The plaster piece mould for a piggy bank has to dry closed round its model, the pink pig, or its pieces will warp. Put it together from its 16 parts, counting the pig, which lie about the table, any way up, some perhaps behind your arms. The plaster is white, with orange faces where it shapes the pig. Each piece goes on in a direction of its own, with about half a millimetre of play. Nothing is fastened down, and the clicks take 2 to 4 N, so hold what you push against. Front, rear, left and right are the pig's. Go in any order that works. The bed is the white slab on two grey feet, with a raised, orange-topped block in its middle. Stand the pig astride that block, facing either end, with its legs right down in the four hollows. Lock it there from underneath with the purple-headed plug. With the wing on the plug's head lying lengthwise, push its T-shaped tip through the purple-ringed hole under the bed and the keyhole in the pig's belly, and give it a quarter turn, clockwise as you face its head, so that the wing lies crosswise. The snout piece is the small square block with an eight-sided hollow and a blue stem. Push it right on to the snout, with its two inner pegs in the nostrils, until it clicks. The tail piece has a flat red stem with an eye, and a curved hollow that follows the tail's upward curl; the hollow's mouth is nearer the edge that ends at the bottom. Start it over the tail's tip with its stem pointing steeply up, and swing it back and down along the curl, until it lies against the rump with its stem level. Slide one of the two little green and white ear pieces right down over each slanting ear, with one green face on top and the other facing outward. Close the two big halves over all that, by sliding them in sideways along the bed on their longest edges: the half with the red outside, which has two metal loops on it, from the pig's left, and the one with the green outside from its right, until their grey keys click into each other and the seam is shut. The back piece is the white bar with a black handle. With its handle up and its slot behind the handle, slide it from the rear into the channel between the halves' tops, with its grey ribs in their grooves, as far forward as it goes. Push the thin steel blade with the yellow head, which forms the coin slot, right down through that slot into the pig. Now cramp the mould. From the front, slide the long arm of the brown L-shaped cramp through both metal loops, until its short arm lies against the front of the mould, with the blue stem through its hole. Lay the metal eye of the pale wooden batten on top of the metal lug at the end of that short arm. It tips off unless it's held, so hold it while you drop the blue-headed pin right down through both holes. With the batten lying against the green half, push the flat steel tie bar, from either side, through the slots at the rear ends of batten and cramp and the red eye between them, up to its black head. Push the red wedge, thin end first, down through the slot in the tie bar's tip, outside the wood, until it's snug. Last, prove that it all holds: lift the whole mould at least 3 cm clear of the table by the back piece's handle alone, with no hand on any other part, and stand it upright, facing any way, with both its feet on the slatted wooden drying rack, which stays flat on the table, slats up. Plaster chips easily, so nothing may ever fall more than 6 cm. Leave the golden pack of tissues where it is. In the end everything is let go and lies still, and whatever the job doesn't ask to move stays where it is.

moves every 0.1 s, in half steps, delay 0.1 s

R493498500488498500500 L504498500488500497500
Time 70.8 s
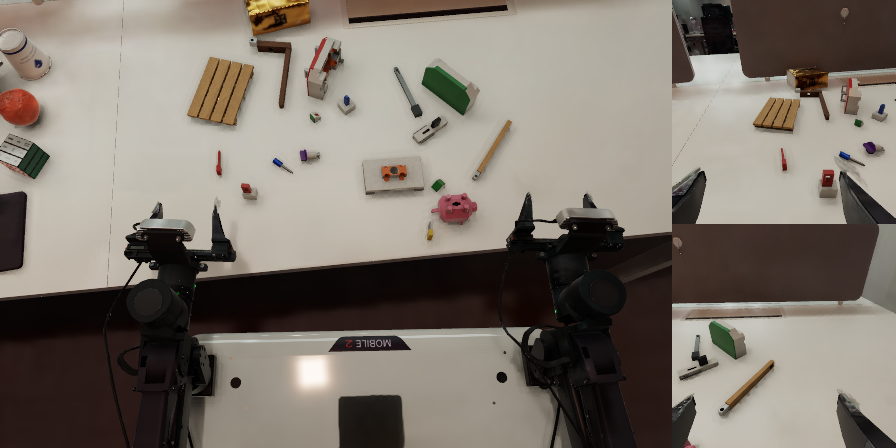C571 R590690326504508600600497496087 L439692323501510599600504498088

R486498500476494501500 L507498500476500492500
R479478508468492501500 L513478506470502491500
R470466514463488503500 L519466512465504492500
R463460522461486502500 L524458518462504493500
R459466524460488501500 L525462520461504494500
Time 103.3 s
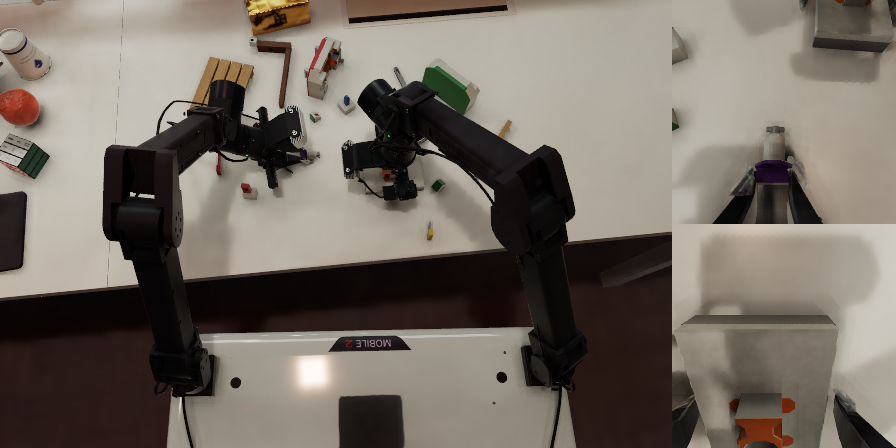C571 R528729353500600500491500600083 L483728363571569513517501401021

R501500498498502499460
R501500498500500500460
R503500499500500500460
R500500500500500500460
R502500501500500500460
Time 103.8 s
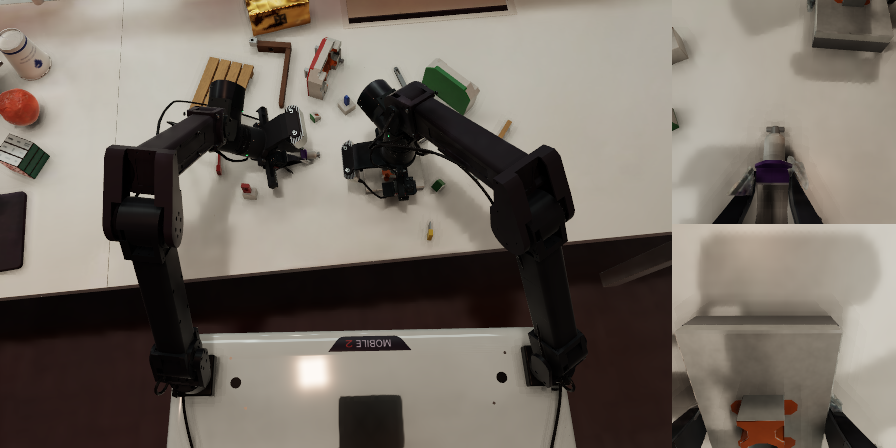C571 R528729353500600500491500600068 L483728363571569513517501401021

R501500498
R501500498
R502500501
hold
R499480497497502501490
R498462492495504504490
R484450495490512515490
R471444501489518526490
R462452504487524532490
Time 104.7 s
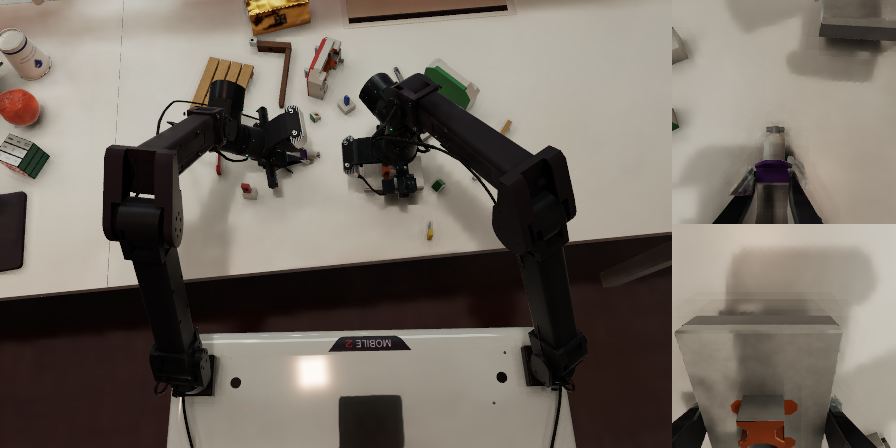C571 R526723352492600495497505600068 L483728363571569513517501401021

R462466500484524533490
R462472500483524532490
R463474503482524533490
R464474506480522532490 L501478510503498499490
R462476507480522532490 L502456520508496498490
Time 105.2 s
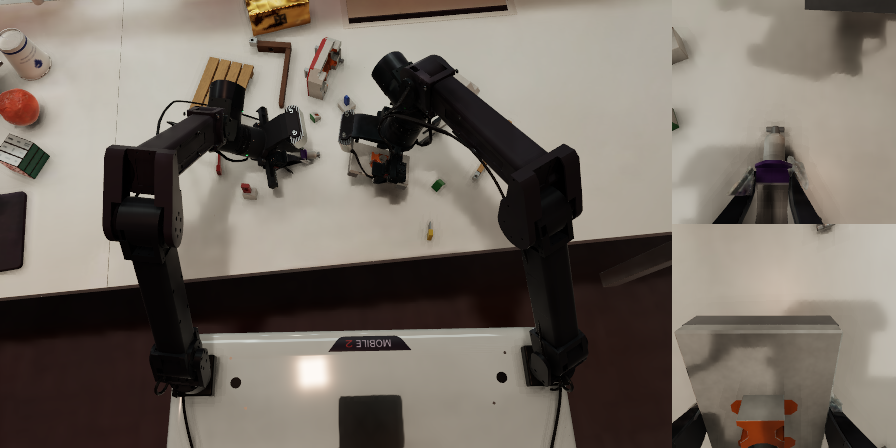C571 R519717353467594486514519597068 L483728364571569513517500402021

R464474508479522534490 L512446533523492493490
R463472510479520534490 L521450542534490491490
R464470513478520536490 L531468538539490487490
R462468512477520537490 L531478533542490486490
R465468511476518539490 L530478528542490482490
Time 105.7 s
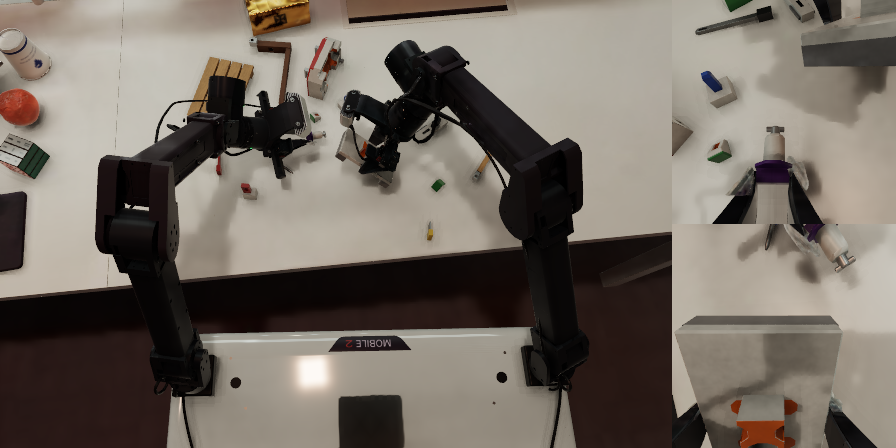C571 R512712355442578478523542588068 L488719371575557535526524406021

R467468515477518540490 L527472524543490480490
R472470515476516539490 L526468511543490480490
R474470515474514538490 L524470499542492479490
R480470513474512538490 L522470483538494477490
R483464513473512540490 L516472475538496477490
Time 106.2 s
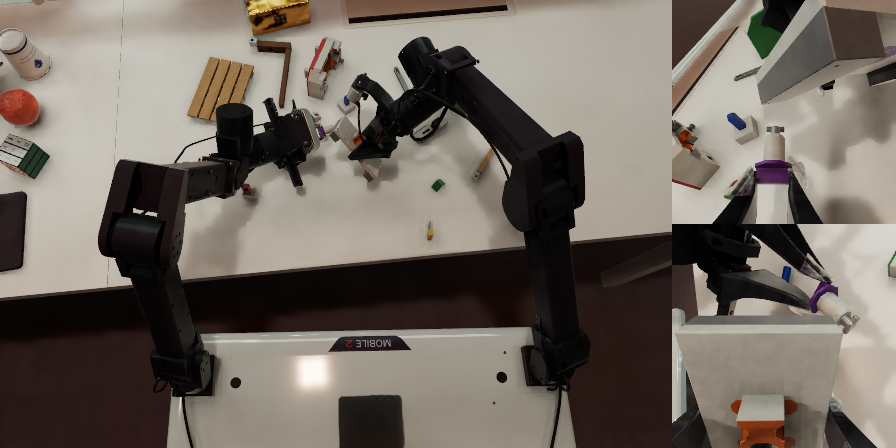C571 R508709358423559475522561576068 L493715370579534551535543417021

R489466514478510536490 L512478462531496477490
R493472512481506531490 L508480460524496480490
R495478508484504525490 L505480465520498484490
R495480504489502517490 L502486482513498491490
R493482503495500511490 L507486493510498495490
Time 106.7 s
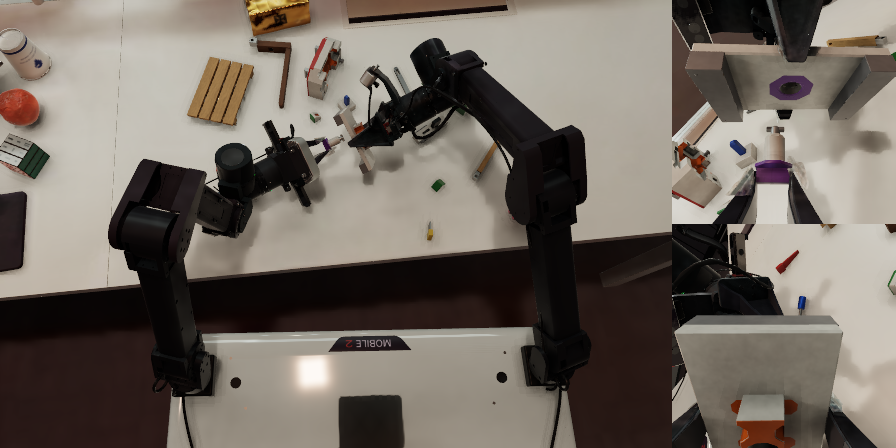C571 R508706361413541474516575565068 L495712361582515556542551425021

R493484500499500509490 L513486494508498495490
R493484500499498509490 L514486492506498494490
R496482500499498509490 L510488495505498496490
R496480500502498508490 L509490496505498496490
R496490500 L509490496505498496490
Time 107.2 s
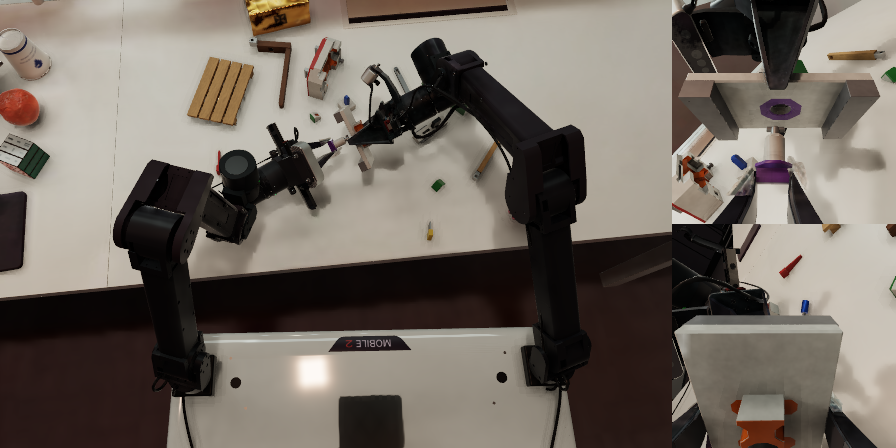C571 R507705361412539473514576564068 L499710359582510556543553427021

R497492501 L510488495505498496490
R498492499 L507492497
R498494499 L503496499
R500496500
hold
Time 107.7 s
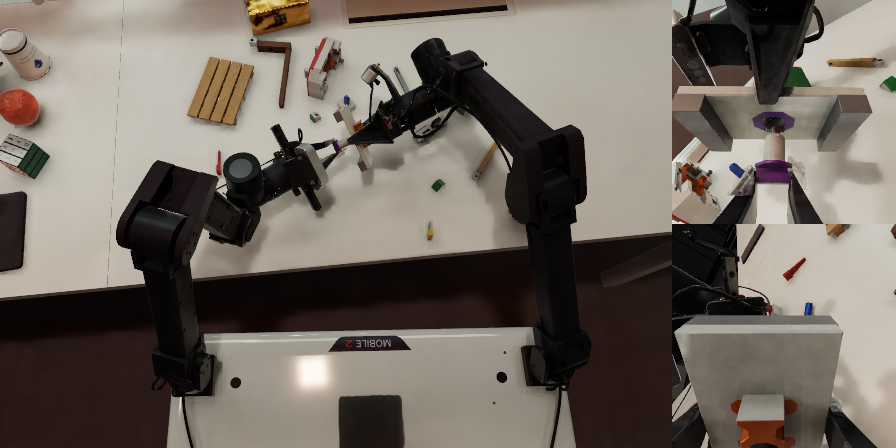C571 R507705361411538473513576564068 L500709359582509556544553427021

L499496502
hold
hold
hold
hold
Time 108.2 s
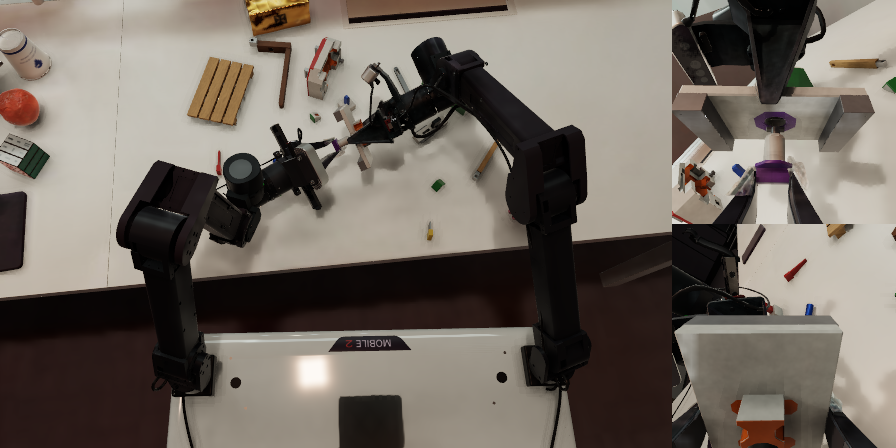C571 R507704361411538473513575565068 L500708359582508557545553428021

hold
L497504501502502501490
L496506500
L502502501
L506498501
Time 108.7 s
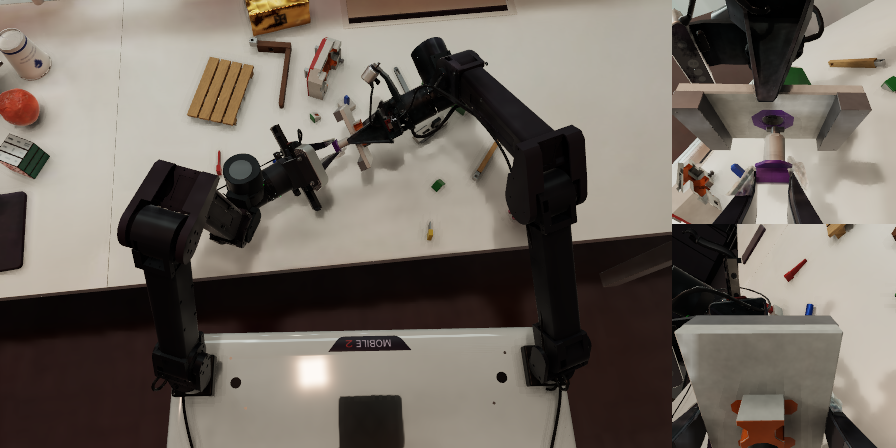C571 R507704361411538473513575565068 L500709359582508556544553428021

L508498503
L507498504
L511498505
L513496506
L514496504
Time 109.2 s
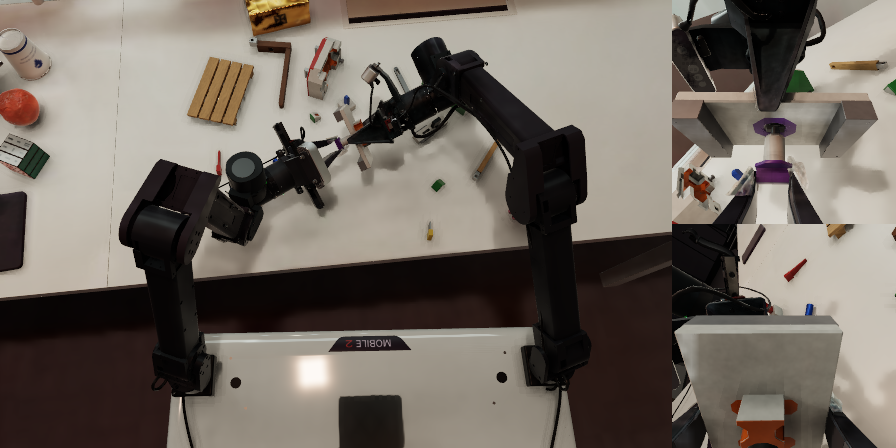C571 R507704361411538473513575565068 L502708360582507556544554428021

L508496503
L504498500
hold
hold
L508496503501504498490
L514496504502504497490
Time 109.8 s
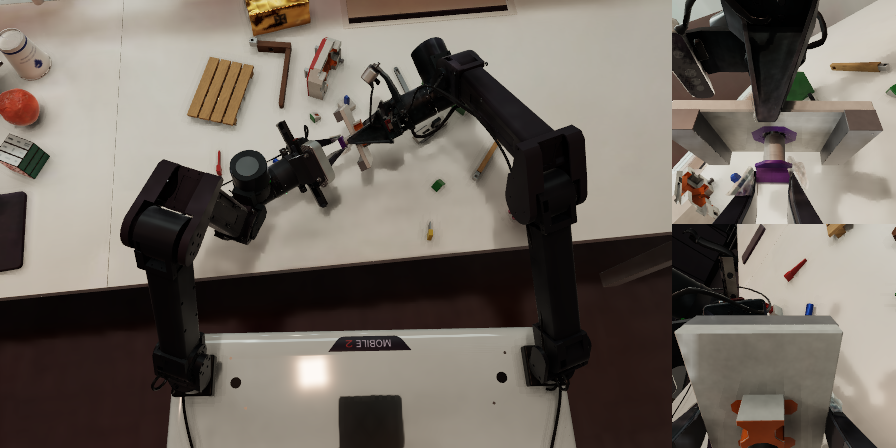C571 R507704361411538473513575565068 L503707360583507556544554428021

L517494503
L514496504
L514496504
L516496505
L514496504
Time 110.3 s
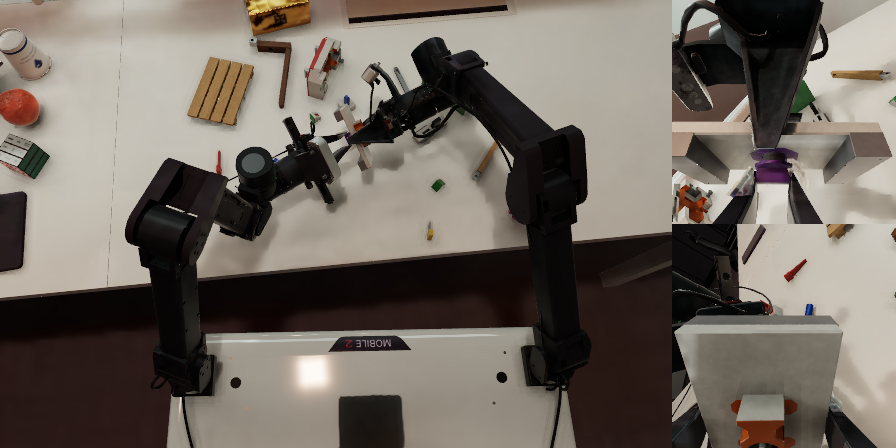C571 R507704361411538473512575565068 L507705361583505555544554428021

L512498503
L511498502
L513496501
R497500498 L510496499
R495500497 L507496500
